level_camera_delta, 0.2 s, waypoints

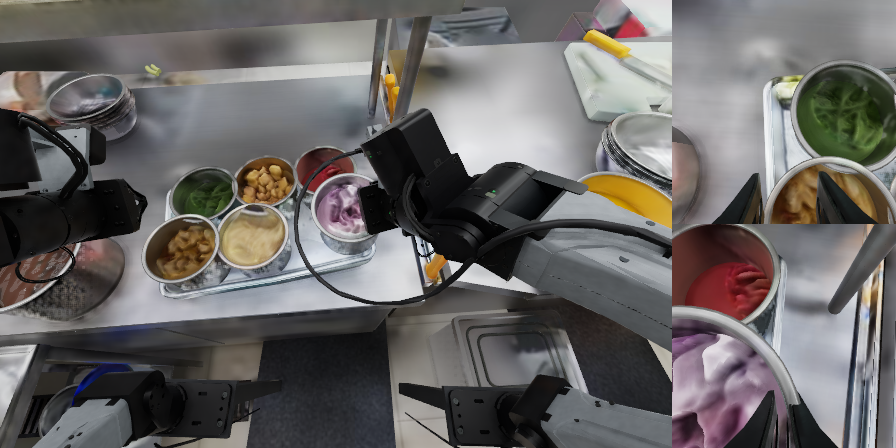R 66 383 255, -17 76 63, 96 -1 28, 9. L -309 343 219, -12 76 64, 98 0 18, 32. Camera 551, -1 88 47, 100 1 0

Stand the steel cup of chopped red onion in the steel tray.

R470498506503500502491 L501500500500501500501
